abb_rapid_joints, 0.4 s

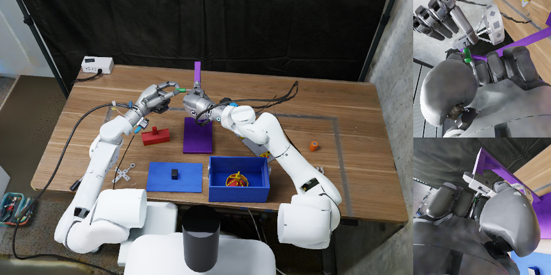R joints -25 -27 -37 -126 -138 54 -5, 576 96 302, 91 10 -40, 10 -99 -3, 17, tips 12 -146 236, 16 -175 240, 17 -136 140, 37 -141 133, 51 -143 120. L joints 58 35 1 -105 -36 5 -20, 569 164 328, 15 -98 16, 94 9 -33, 13, tips -33 152 235, -32 171 235, -8 145 143, 13 145 141, 30 153 122. Camera -339 -14 1292, 59 5 -81, 9 -100 1
T_ROB_R: MoveAbsJ [-24.6,-27.4,-37.1,-125.9,-137.5,53.6,-5.4], vmax, fine, tool0;
T_ROB_R: g_MoveTo 17.3;
T_ROB_R: Set_thumb [12.4,-145.6,236.1];
T_ROB_R: Set_index [16.1,-175.2,239.7];
T_ROB_R: Set_middle [16.8,-136.0,139.7];
T_ROB_R: Set_ring [36.6,-140.5,132.6];
T_ROB_R: Set_little [51.0,-143.0,119.8];
T_ROB_L: MoveAbsJ [57.6,34.6,1.0,-104.9,-36.2,4.9,-20.3], vmax, fine, tool0;
T_ROB_L: g_MoveTo 12.8;
T_ROB_L: Set_thumb [-32.8,151.5,234.5];
T_ROB_L: Set_index [-31.7,171.4,235.4];
T_ROB_L: Set_middle [-7.9,144.7,142.7];
T_ROB_L: Set_ring [12.6,144.7,140.7];
T_ROB_L: Set_little [29.7,152.7,122.1];

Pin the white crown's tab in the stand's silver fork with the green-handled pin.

T_ROB_R: g_MoveTo 0.0;
T_ROB_R: Set_thumb [12.4,-145.5,236.1];
T_ROB_R: Set_index [16.2,-174.9,239.5];
T_ROB_L: MoveAbsJ [57.3,34.1,2.1,-105.9,-35.5,5.5,-19.0], vmax, fine, tool0;
T_ROB_L: g_MoveTo 0.0;
T_ROB_L: Set_thumb [-32.9,151.2,234.7];
T_ROB_L: Set_index [-31.8,171.7,235.5];
T_ROB_L: Set_ring [12.6,144.7,140.8];
